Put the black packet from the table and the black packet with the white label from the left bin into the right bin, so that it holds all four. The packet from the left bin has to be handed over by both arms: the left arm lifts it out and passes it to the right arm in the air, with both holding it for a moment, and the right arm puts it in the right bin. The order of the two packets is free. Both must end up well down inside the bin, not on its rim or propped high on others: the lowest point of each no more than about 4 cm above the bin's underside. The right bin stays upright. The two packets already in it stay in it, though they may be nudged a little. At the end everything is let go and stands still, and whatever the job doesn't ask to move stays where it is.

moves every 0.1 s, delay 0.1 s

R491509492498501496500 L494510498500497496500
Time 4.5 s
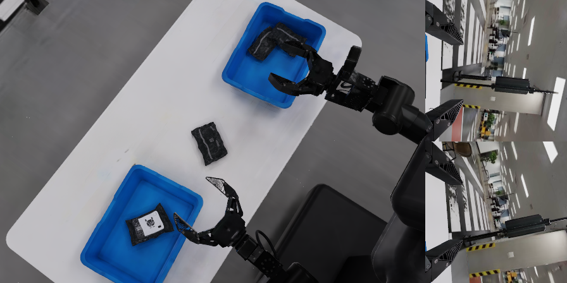C574 R531748378409497540539520590104e661745305 L477744293425489566567488574104e587746192

R482517483495503493500 L488521495499494491500
R484509484496501496500e501500513 L490515496499495493500e487501492
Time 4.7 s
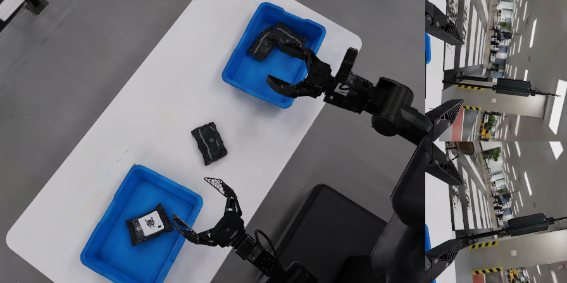C574 R529751377409502542542520589104e660746305 L476748292423492563564485576104e587746193

R485510484497501496500e503499521 L492511497500495494500e481501487
R482519482497502493500 L493516500499496493500
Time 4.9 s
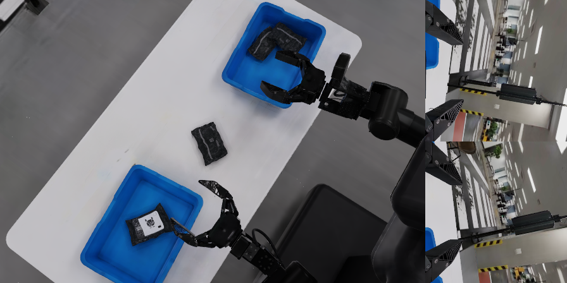C574 R526753374410506544544522587104e660746307 L473751291420497560559482579104e585747192

R477522476495501493500 L493521499499495492500
R478521478495502493500e487506512 L491520497499494491500e488503499
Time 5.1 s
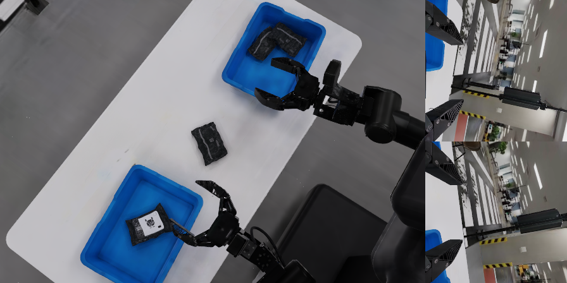C574 R522758370412513545547522586104e658747309 L472755291418502557556480581104e583747191

R479522479495503493500e487505516 L491521497499493490500e483503496
R481520479496501493500 L494516500499495493500
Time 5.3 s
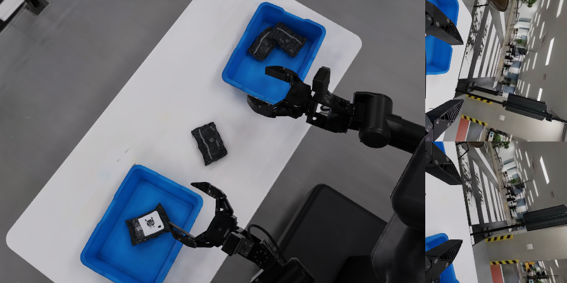C574 R518763367414519547551522583104e655748311 L469759289415509552549476584104e581748192

R482521480495501493500 L495518500500495491500
R481522481494503492500e478507508 L492522498499493489500e486504503
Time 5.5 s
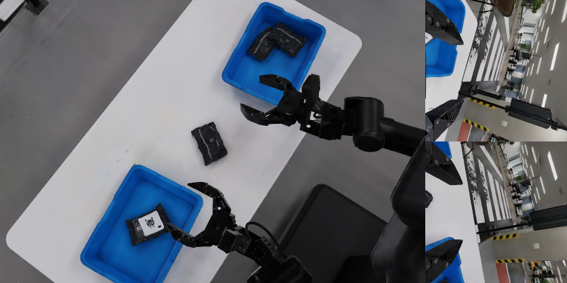C574 R515767362416525547553522582104e652749312 L468763289414514549544474586104e579748192

R485517485496502493500e483504515 L493514498499494493500e480503496
R484516485496501493500 L494514500499495493500
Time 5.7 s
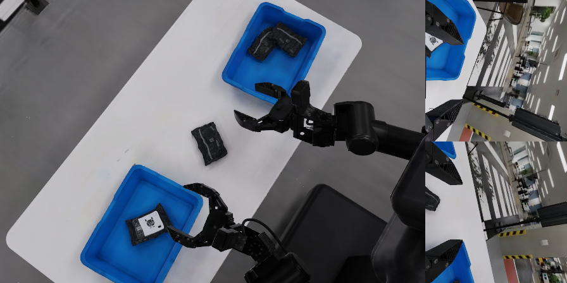C574 R512772359419532548556523579104e648750313 L466767288413521544537471588104e577749193

R483524484494503490500 L494521499499493488500
R487514487496502494500e481503510 L495512499500495492500e485503502
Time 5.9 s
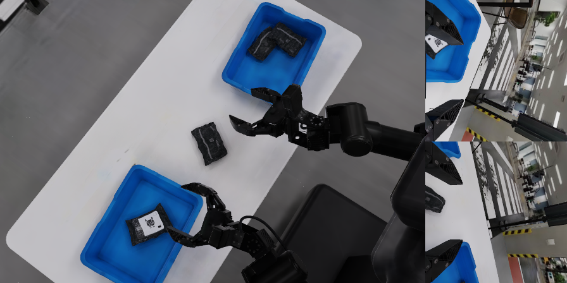C574 R509777356422539549559521578104e644751314 L466772288413528540531470590104e574750194

R488513489496502494500e482502516 L494509498500494493500e479502499
R486522488495503490500 L493518498498493490500
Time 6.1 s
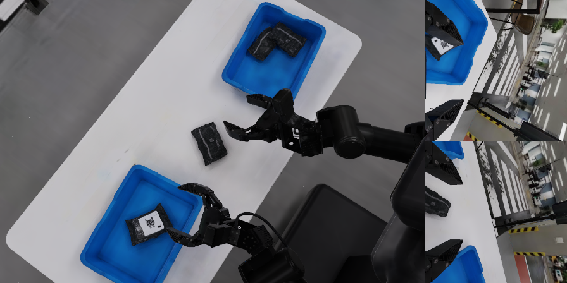C574 R507780354425545549562521575104e639752315 L464774287413533535525468591104e572751195

R482522484493503490500 L493519501499492488500
R485522487493504490500e467501503 L492518498499490487500
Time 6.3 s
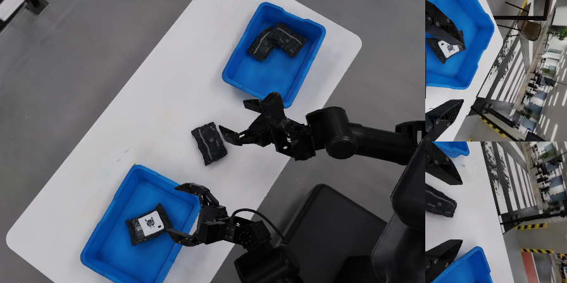C574 R504785351430553548565520573104e633753315 L463779287414541530517468593104e569751198

R487521490493504489500e468499509 L493517498499491487500e477504513
R491510495497501494500e481499510 L495508499500495493500e478501501
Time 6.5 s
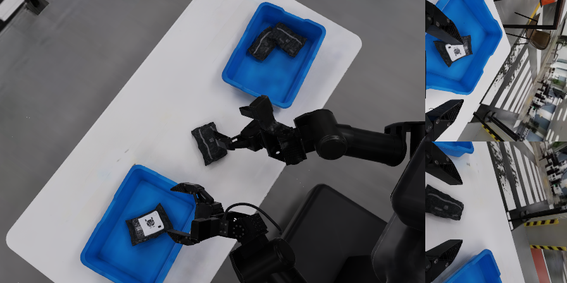C574 R502790348437561547570518569104e627753315 L462783286417550524507467594104e568753202

R491509495497502495500 L494507500499495494500
R496510497498502495500e486498508 L499508501499496494500e497502512
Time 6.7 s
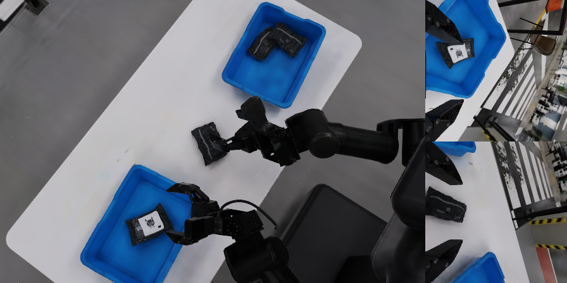C574 R500792347440565547571517568104e623753317 L461785285419555520501467595104e564753203

R492510495496502494500e480497510 L495507501500495493500
R496508499498502495500e486497511 L497507498499496495500e497501511
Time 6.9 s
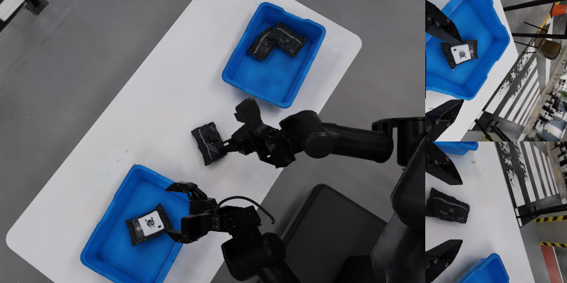C574 R499795346443569546573516566104e619752318 L461787286421559517497468595104e563753206

R492509495496502494500 L495507499499495493500
R496509498497501495500e486496509 L498508499500496494500e497501513
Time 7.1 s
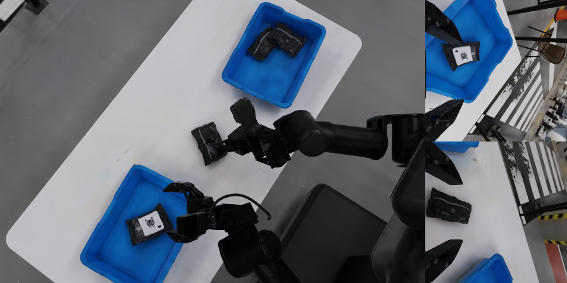C574 R498797345447572545575515565104e616752320 L460788285423562514492469595104e562754209

R494509498496502494500 L495506500500494494500
R498508501498502495500e487495510 L498507499499495494500e496501513
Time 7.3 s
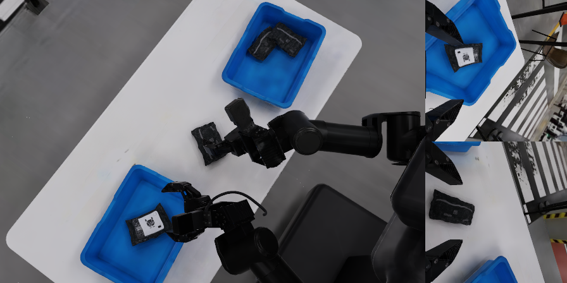C574 R497799345451575543576513563104e613751321 L460790285426566511487470594104e561754212

R496501499e494496513 L498500502e497500505
R498508500498502495500 L498506499500496494500
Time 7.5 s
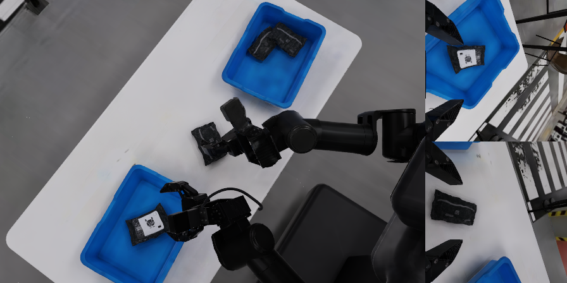C574 R496800344453577542577513562104e610750323 L459791285428568509484470594104e560754214

R497508498498501495500e486495508 L498507499500496494500e496500512
R495508499497502494500e481492510 L496506500500495493500
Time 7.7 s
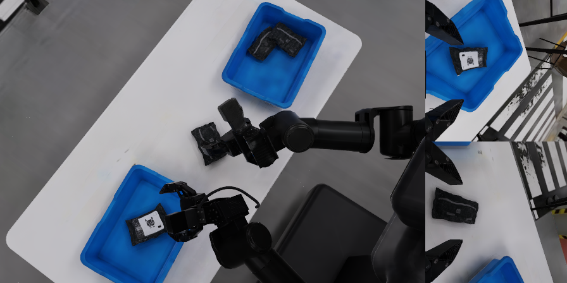C574 R496802344456580541579511561104e608749324 L459792285431572507480471594104e560754216

R498507502498502494500e486493511 L499506499499496494500e495499512
R495506499497502494500 L496505501499495494500
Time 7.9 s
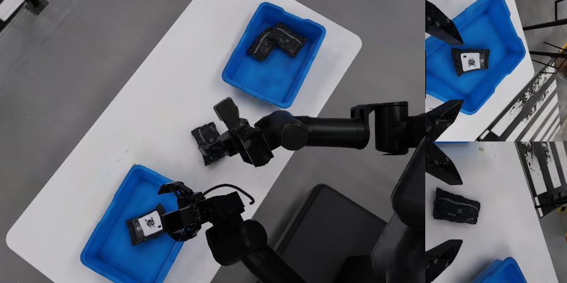C574 R496804344461583540580509559104e605748326 L459794285434575504475473593104e558754219

R498506500498501495500 L498506500499496494500
R497507500497502496500 L497504501500496495500
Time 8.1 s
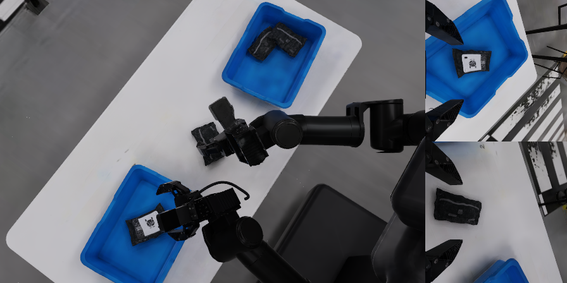C574 R495805343465585539581507558104e602747327 L459795285437578501471475593104e557754222

R498509502497503495500e485490513 L498507499500495493500e483498502
R497507501497502495500e485489516 L497507500500495494500e480497500
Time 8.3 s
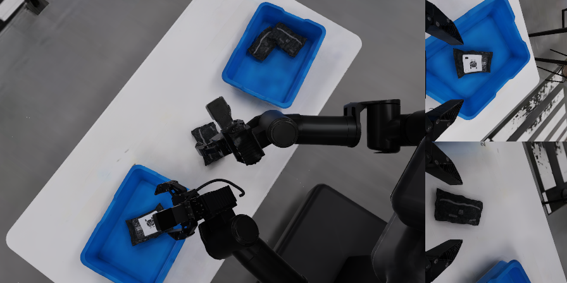C574 R495807343468587537582506556104e599745328 L459796284441581500467477591104e554753223

R498504505500500496500 L496503499499498497500
R498505502 L499504501
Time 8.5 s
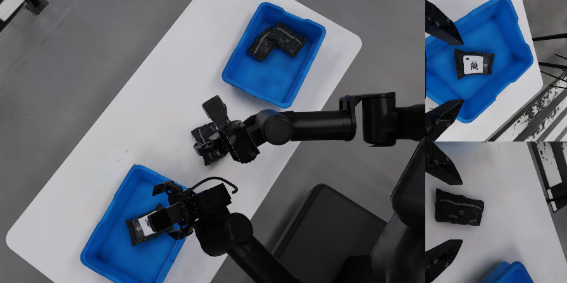C574 R494808343471589536583504555104e596743330 L458797284444583498463478590104e551753223

R499506500499500499500 L498505500499499499500
R499507500e494493511 L498506499499498498500e484497490
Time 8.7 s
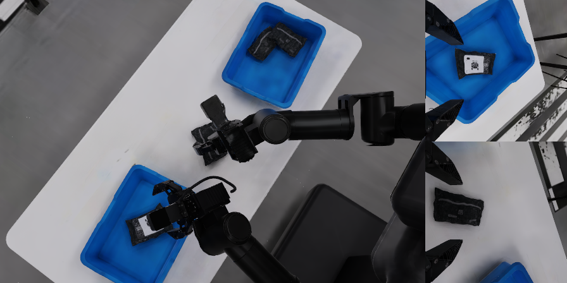C574 R494809344472589536583504555104e595743331 L458798284445584497463479591104e549752223

R498506500500501499500e494492513 L498505500e481497487
R499502504 L497502499
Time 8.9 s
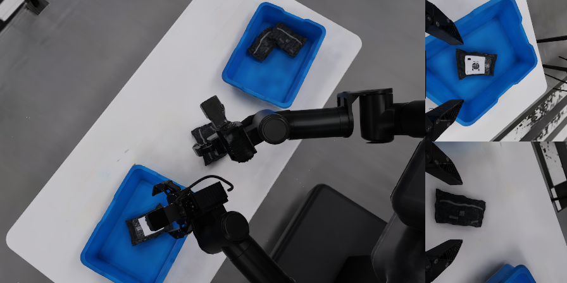C574 R494811343473590534584504555104e595742333 L457800284447584496461479590104e547752221

hold
hold
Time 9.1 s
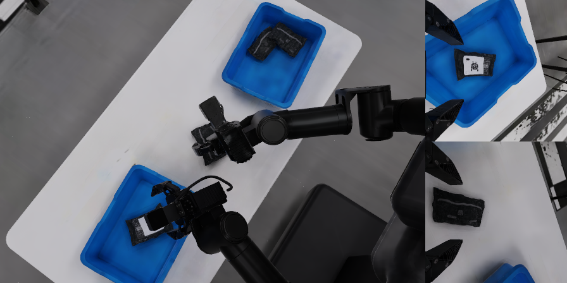C574 R494811344474590535584503555104e594741334 L457800284446584496461480590104e545752220

hold
hold
R498504500 L495507496498500498488
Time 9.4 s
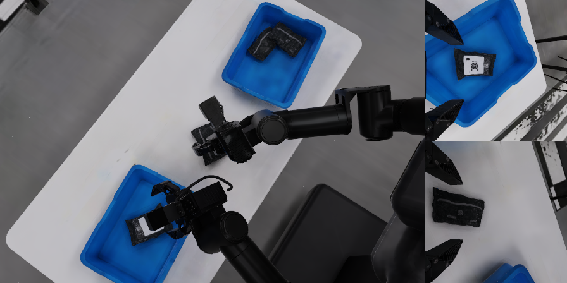C574 R494811344474590536584503555104e594741334 L457800284446584496461480590104e545752220

R497509499 L490515493496500496488
R497510498 L488518491495500495490
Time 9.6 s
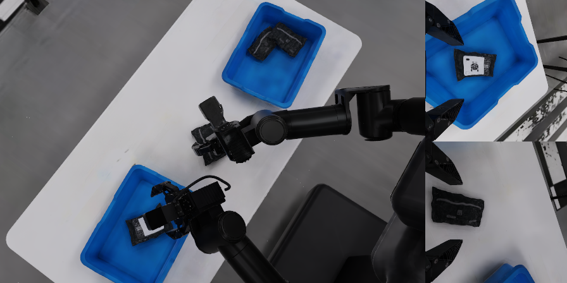C574 R493812344474590536584503555104e593741333 L456802284448585495461482590100e543751221

R497510498e494495505 L490517493495500495495e475492499
R497510498e494494507 L491517494494501495500e474491499
